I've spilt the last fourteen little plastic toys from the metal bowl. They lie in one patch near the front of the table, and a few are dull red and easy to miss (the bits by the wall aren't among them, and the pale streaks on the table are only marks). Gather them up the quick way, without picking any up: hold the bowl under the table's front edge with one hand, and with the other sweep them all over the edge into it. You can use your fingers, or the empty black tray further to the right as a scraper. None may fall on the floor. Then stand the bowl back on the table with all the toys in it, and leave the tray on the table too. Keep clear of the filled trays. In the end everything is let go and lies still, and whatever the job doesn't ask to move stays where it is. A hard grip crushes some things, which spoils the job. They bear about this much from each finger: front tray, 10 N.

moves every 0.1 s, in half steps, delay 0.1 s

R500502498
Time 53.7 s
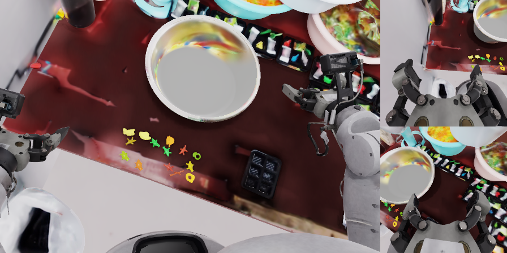C569 R603666331484557581598498521121e623662209 L458662298516557580598503478121e475651177

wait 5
R496512486494506501495 L513504513493498495494
R495524472490510501495 L529510525485496488494
R485544453484514504494 L553512544478494480483
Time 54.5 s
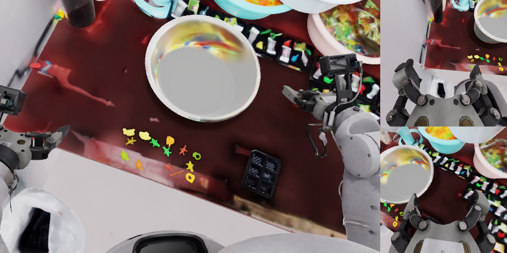C569 R603668328487560579598498517117e621662206 L461664299517562577598497481116e473652183

R483558439480520504494 L565514557471492477486
R476572424474524505494 L580514568467492471476e456512611
R473580414472528505500 L582516573464490470483e453502620
R470582411470528505500 L584518573465492472475
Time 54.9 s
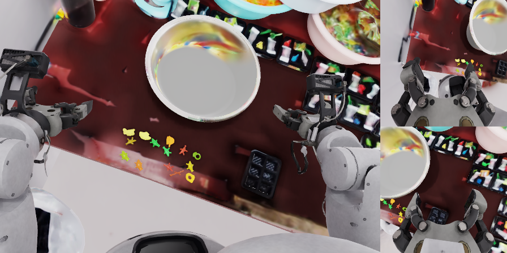C569 R601681314500571570600501498111e614661197 L475669311525575561596473494089e468655202

R470584411470528505500 L585518575464492470483
R470582413470528505500 L593522578464492470476e481476621
R470584411471526507500 L599526578464492470484e487468616
R474572424475522507500 L590532565474494481485
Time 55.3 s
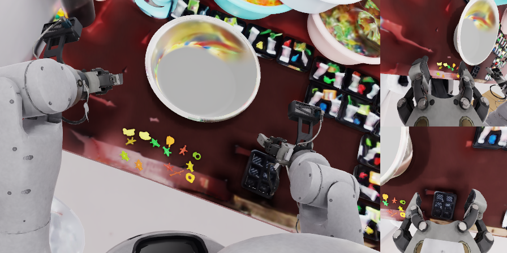C569 R598696299511583555598502479111e606659189 L491674324538582544588454509063e466653223

R479562434476520505500 L584532553483496488492
R482546450482516504500e466488484 L570528535491498493495
R486536461486512504500 L551520523e495488525
R492520479492506501500 L523510510e479488512
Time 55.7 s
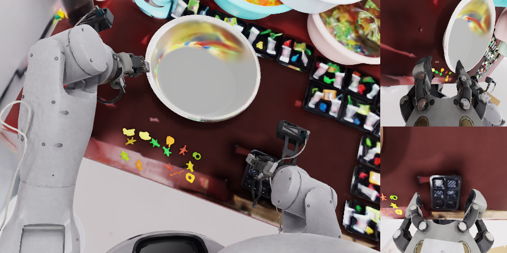C569 R594707286515590540593500465111e599656184 L509680335544582537583447518052e470650236

R495508492 L500506500
R496502498
R498502498
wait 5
L509516507
L518532514
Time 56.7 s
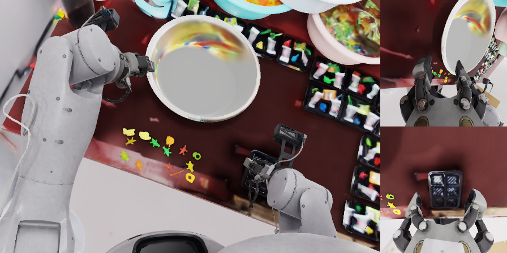C569 R594708285515591539593500464111e598655183 L509682335543583537584449518052e469649237

L528546515498502500493
L528552519498502500493e506494515
L530552519498500500492e506494517
L526554517498500500495
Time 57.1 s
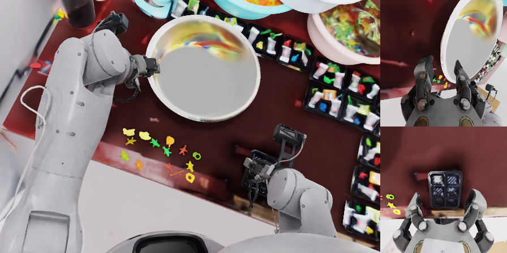C569 R594708285515591539593500464111e598655183 L514691339543583536584448518045e471649239

L526542515500502498495
L521532510
L511514507500500500460
L506504501500500500460
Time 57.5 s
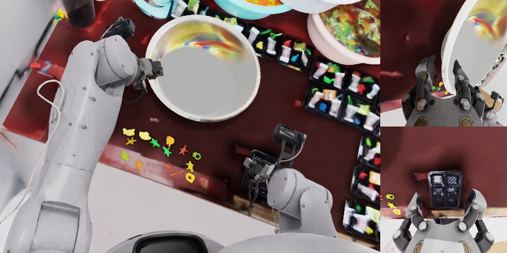C569 R594708285515591539593500464111e598655183 L518699342544583535584448518026e474648242

L502498502500500500475
L502498500500500500494
L502490500500500500494
L502482500500500500494
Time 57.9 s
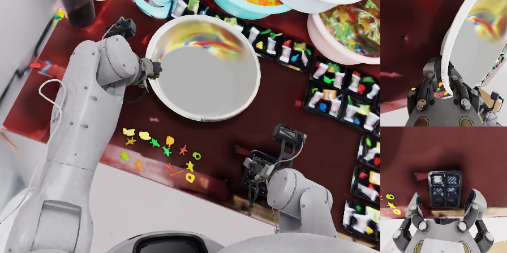C569 R594708285515591539593500464111e598655183 L518698342544583535584448518007e474648242

L495464492
L491446489
L473458459e450504463
L454478429e434508433
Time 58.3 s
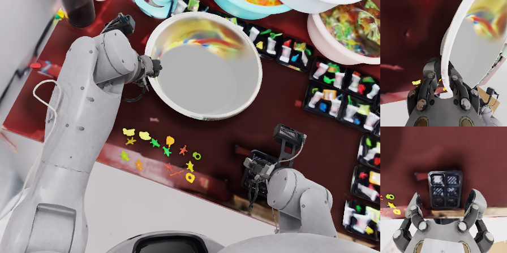C569 R594708285515591539593500464111e598655183 L515690338544582536583448518007e469649238

L446498415
L453498419
L465494439
L473496457
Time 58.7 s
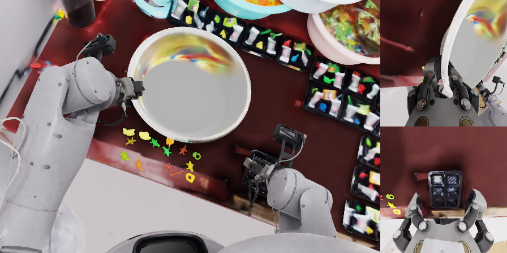C569 R594708285515591539593500464111e598655183 L506690324543583535584449518007e460650226

L488494479e474490481
L497496492e479490494
hold
L504494502
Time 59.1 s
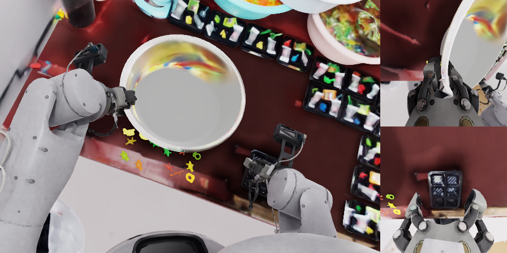C569 R594708285515591539593500464111e598655183 L504690319543583535584449518007e456649222

L502494504
L502494504
L502494502
L502496502
hold
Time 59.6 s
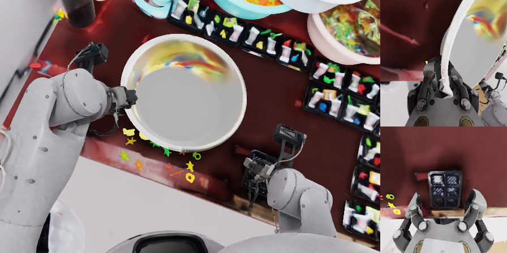C569 R594708285515591539593500464111e598655183 L504690319543583535584448518007e456649222

hold
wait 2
R504514502 L486500479
R510530501 L473500459
R514536500 L456504428
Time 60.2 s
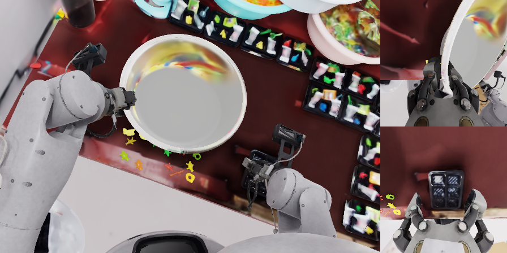C569 R594711285514591539593501464111e599656183 L501689316544583536584448518007e453648216

R510536499 L446504411
R506526497500498498495e520504500 L437506398e450464395
R506516497500498498495e522504500 L434506395e454454388
R506506501502498498494 L434508391
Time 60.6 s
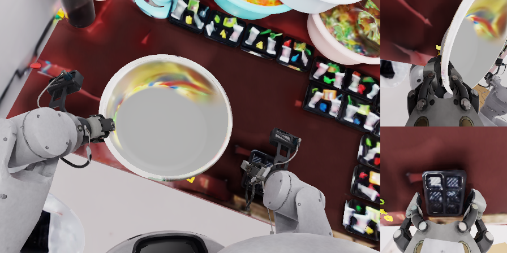C569 R595716285515591539593500464108e600656183 L492689300544582536583447517007e447644200

R504502502502500500494 L434508391
R504502502500500500494 L434506391
R504502500500500498495 L432506391
R504500500 L433508389
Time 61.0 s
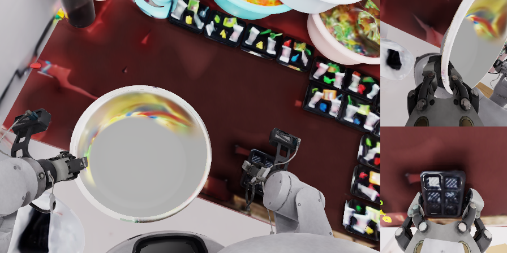C569 R595717285514591539593500464100e601656183 L477689276544582536584448516007e445632175

L433508389
R504500500500500500495 L436520390
R504500500500500500495 L438532392
R502492500500500498495 L447556399
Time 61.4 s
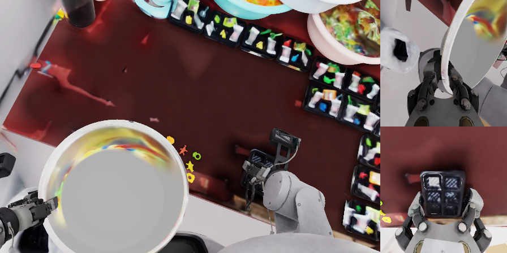C569 R595717285515591539593500464099e602656184 L464692255544582536584448516007e452623159

R502484500500500500507 L454572408
R487458507502496502500e505504506 L463592418
R477436513502494500500 L472602429
R459442531502474500500 L484612445
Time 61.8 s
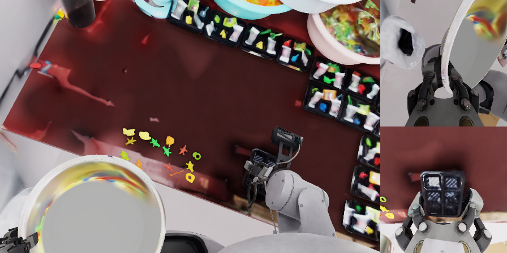C569 R594712285515591539594499466099e602657185 L456707241543582536584449516007e457621154

R446460544502456502500 L490616463
R449480548502448502500 L500618482
R451492548502448500500e509516545 L503620494
R455500545502448498500e503514548 L534596514
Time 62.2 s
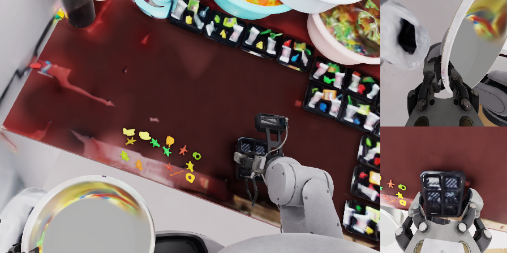C569 R583705294499591542600499503099e606660194 L454733235543583536584449517007e460631159

R450500544500450502500 L562574529e536554534
R457500545500448500500 L594532546e546540515
R457498547502448498500 L607500555
R457498547502448498500 L615484558
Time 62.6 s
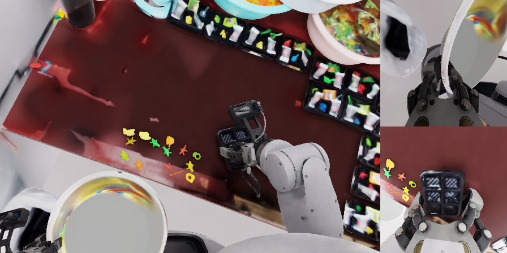C569 R572706302483591538591500541099e609663206 L469742243542583536584449519007e466640165

R455498547502448500500 L615486554
R457500547502448500500 L608486551
R455500547500448500500 L602486549
R455500547500448498500 L579490538
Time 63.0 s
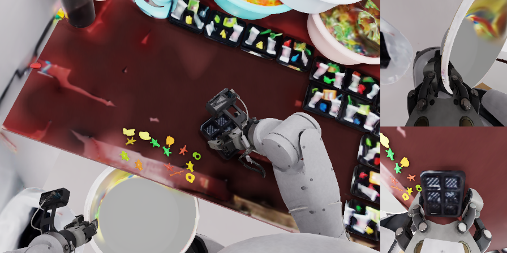C569 R561706310468591528568501573099e612663221 L490740254542583536584449519007e474644166

R455502547502448498500 L561492527
R460508543502454500500e516478587 L532498513
R464512538502460500500e519474582 L514498502
R479522526502470496500
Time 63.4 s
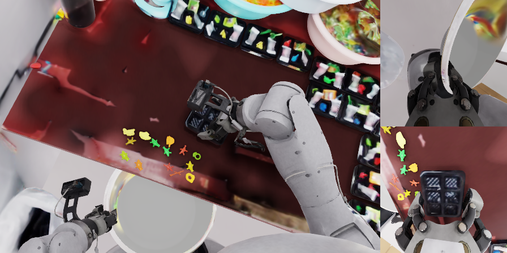C569 R553708317461590517542501591099e613660235 L497739257543583536584448518007e477646168

R486528516500482498500 L502500496
R492518505500492500500 L502500496
R498504502e513494511 L502500496
R496496500e513496509 L502502496
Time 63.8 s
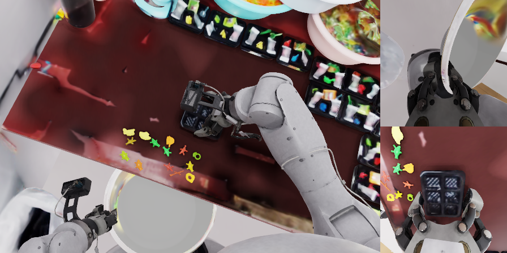C569 R550712319460591513531501595099e614658243 L497739257544583536584448518007e478646168

R502498502
hold
R498496502
R498496502
hold
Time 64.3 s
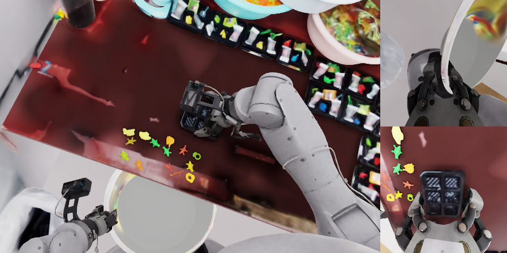C569 R550712319460591513531500595099e615657243 L497739257543583536584448518007e478646167

hold
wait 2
R500510502
R500518502
R502522502
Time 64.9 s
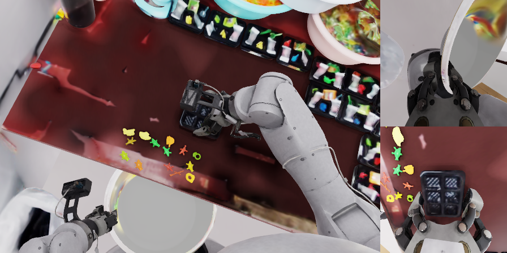C569 R550713320459590513531500595099e616657244 L497739257544583536584448518007e478646167

R502522504e513492513
R496514486e518498502
R497508468
R484504445
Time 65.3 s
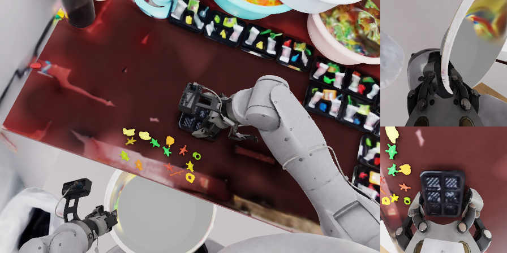C569 R550715319460590514531500595099e618657244 L497739257544583536584448518007e478646167

R480506432
R477506422
R477506418
R475504416
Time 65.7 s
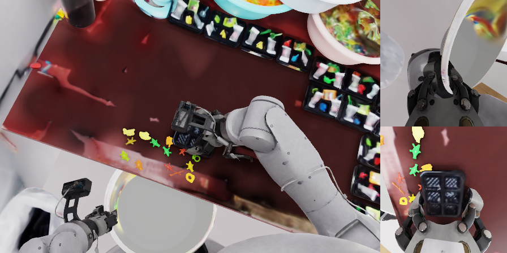C569 R545716304460590514531500595099e619660234 L497739257544583536584448518007e478646167

R475504416e516508458
R475504416e518506460
R477504418
R480504426
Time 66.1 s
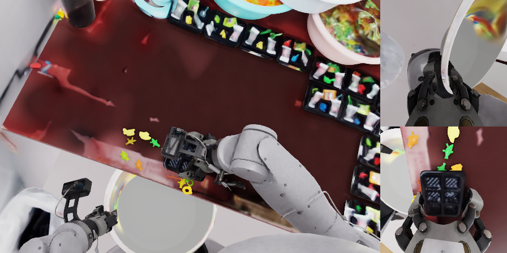C569 R540716290460590514532500595099e621662226 L497739257544583536584448518007e478646167

R481504434
R489502457
R495500472
R502488498
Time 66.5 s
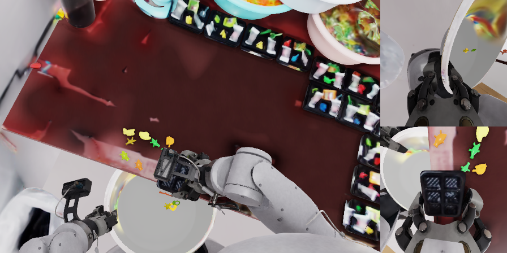C569 R536715279459590513531500595099e622662221 L497739257544583536584448518007e478646167

R507478511
R511474545e507494542
R516476571e505490560
R509490602
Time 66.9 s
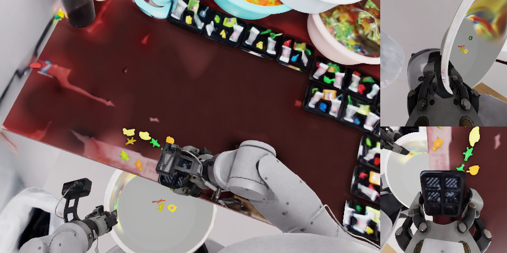C569 R538711286459590512530501595099e621661227 L497739257544583536584448518007e478646167

R491498618
R473498626
R468498626
R470500612
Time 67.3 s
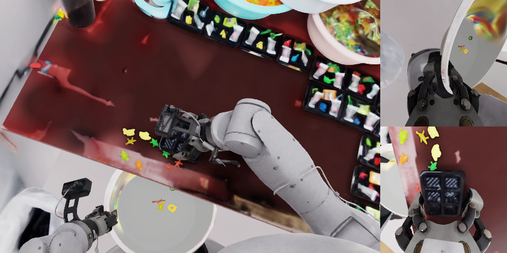C569 R535712310460591513531500595099e614657242 L497739257544583536584448518007e478646167

R472500598
R480500571
R486498552
R491498525
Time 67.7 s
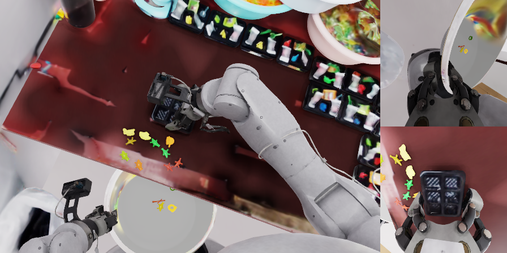C569 R531712325460591513531500595099e606651254 L497739257544583536584448518007e478646167

R495498509
hold
hold
hold
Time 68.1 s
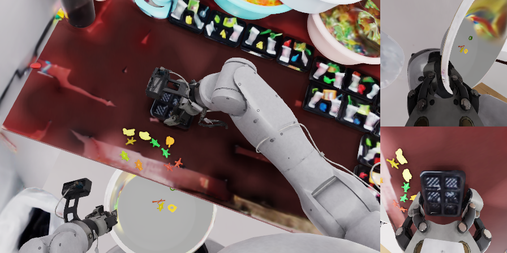C569 R530712326460591513531500595099e605650256 L497739257544583536584448518007e477646168

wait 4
R518498498 L479500508
R536496496500500496500 L457500515
R546510493 L444498522
R541520491 L448498520
R525528491 L469498513
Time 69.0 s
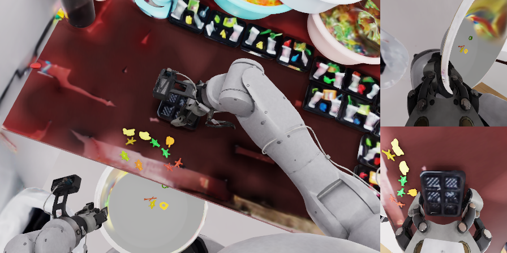C569 R536712325461591513531499595099e608651254 L490739259544583535584448517007e474646170

R511530493 L489498505
R498520478
R494512460
R486506443
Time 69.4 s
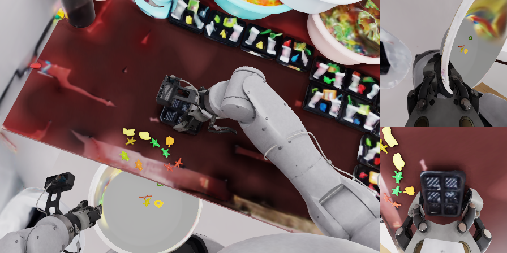C569 R537716322461591513531499595099e610653251 L487739260543583535584449518007e473647171

R483506433
R480504424
R477504420
R477504416
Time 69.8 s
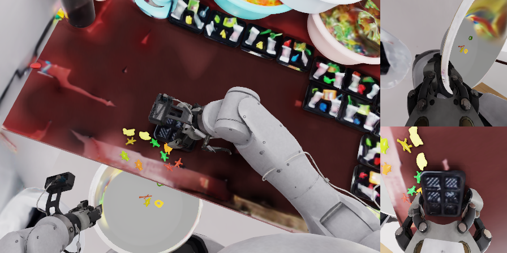C569 R532716308461591514532499595099e611658242 L487739260544583535584448518007e473647171

R477504414
R477504416
R477504416e510510467
R480504426e509508473
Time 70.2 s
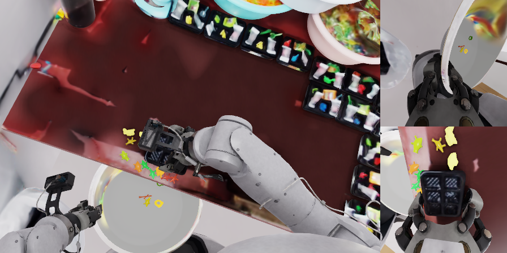C569 R528716294461591514532499595099e612661234 L487739260544583536584448518007e473647171

R485504435
R491502457
R495500470
R504486496
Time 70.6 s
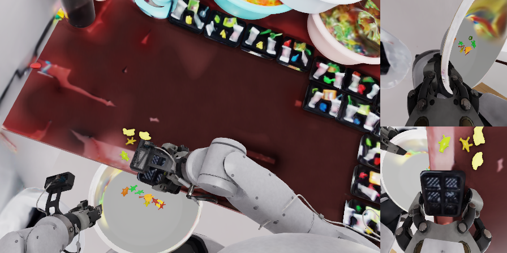C569 R524716284461591513531500595099e613662230 L487739260544583536584448518007e473647171

R507474509
R513472543e504490540
R515478567e502484556
R505490598
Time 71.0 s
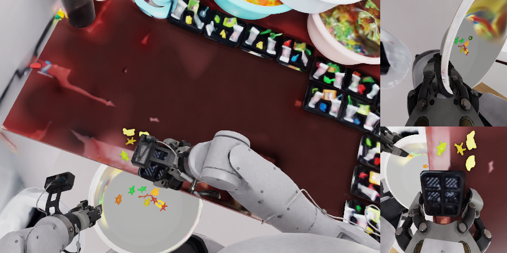C569 R526711290461591512531500595099e612660236 L487739260544583535584448518007e473647171

R486498612
R466498616
R460498617
R463498603
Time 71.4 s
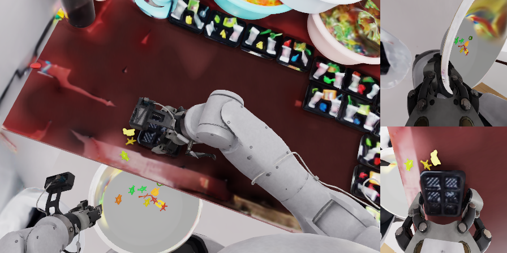C569 R521712313461591513531500595099e603653250 L487739260544583535584448518007e473647171

R466498590
R475500565
R483498548
R491498525
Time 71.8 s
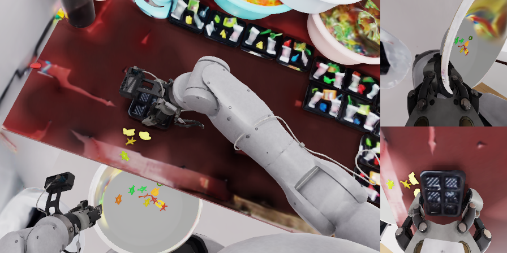C569 R516712327461591513531500595099e594644260 L487739260544583535584448518007e473647171

R497498508
hold
hold
hold
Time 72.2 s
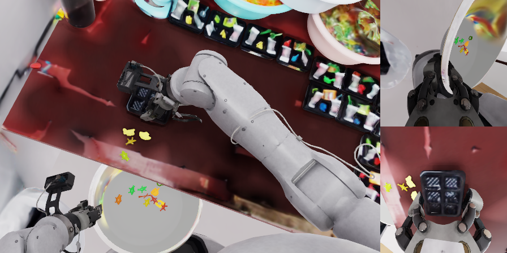C569 R515712328461591513531500595099e591641262 L487739260544583535584448518007e472647172

R496510502 L481500506
R493518507 L463500512
R491522507 L444500520
R491520507 L440500523
R488512483 L446500520
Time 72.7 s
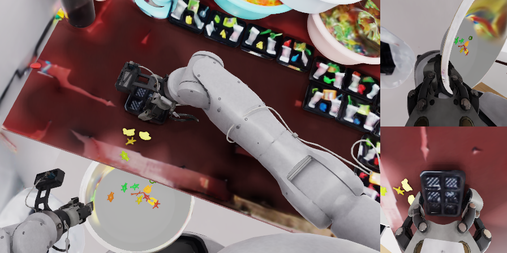C569 R514716330461591513531500595099e589640262 L478739263544583535583448518007e469647174

R486504461 L455500515
R479504436 L477502509
R479506422 L490502503
R474506410
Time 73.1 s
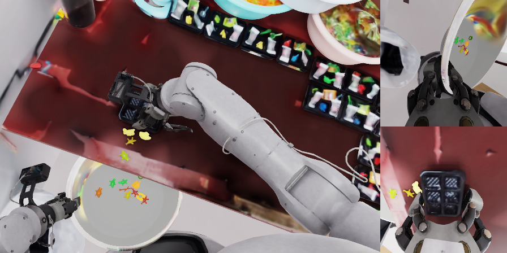C569 R509716319462591514532499595099e590645257 L473739265544583536584448518007e466648177

R474506408e518534460
R474504406e514530462
R476504406
R477504416
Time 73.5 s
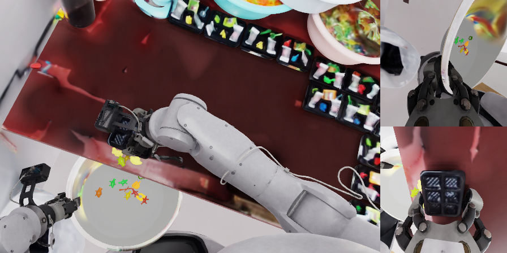C569 R504716303461591514532499595099e593651250 L473739265544583536584448518007e466648177

R480504424
R489502451
R495502472
R504486500
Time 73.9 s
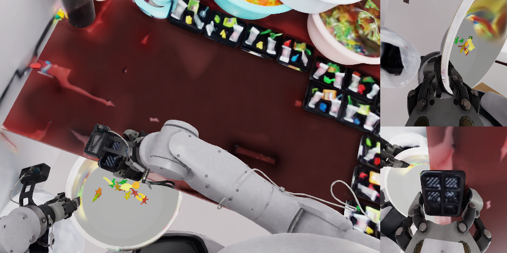C569 R500716291461591513531500595099e593655244 L473739265544583535584448518007e466648177

R507474511
R527464529498504498500e521494524
R547462539500508498500e537496526
R587474527502518500500
